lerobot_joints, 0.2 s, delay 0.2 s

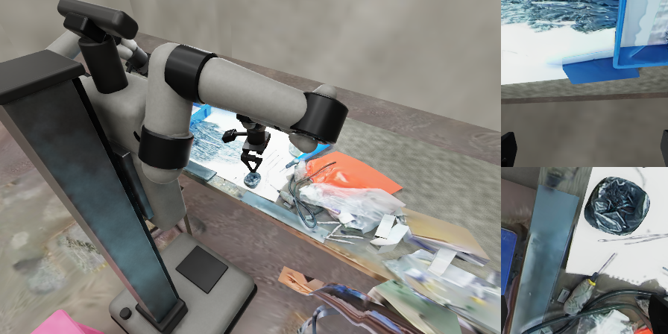R joints -64 68 -88 -138 -17 45 -60, 293 -151 165, 2 -3 -100, 95 32 1, 89. L joints 51 78 114 -141 18 -68 -87, 276 249 362, 57 1 -82, 1 100 2, 89. Camera -274 -513 775, 60 41 -69, 57 -82 0
{"right_j1.pos": -64.0, "right_j2.pos": 67.7, "right_j3.pos": -87.7, "right_j4.pos": -137.8, "right_j5.pos": -16.5, "right_j6.pos": 44.9, "right_j7.pos": -60.4, "right_grip.pos": 99, "left_j1.pos": 51.4, "left_j2.pos": 78.2, "left_j3.pos": 113.8, "left_j4.pos": -141.1, "left_j5.pos": 18.0, "left_j6.pos": -68.2, "left_j7.pos": -87.3, "left_grip.pos": 99}

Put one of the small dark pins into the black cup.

{"right_j1.pos": -68.2, "right_j2.pos": 63.4, "right_j3.pos": -92.5, "right_j4.pos": -136.4, "right_j5.pos": -22.3, "right_j6.pos": 38.3, "right_j7.pos": -62.1, "right_grip.pos": 99, "left_j1.pos": 51.4, "left_j2.pos": 78.2, "left_j3.pos": 113.8, "left_j4.pos": -141.1, "left_j5.pos": 18.0, "left_j6.pos": -68.2, "left_j7.pos": -87.3, "left_grip.pos": 99}
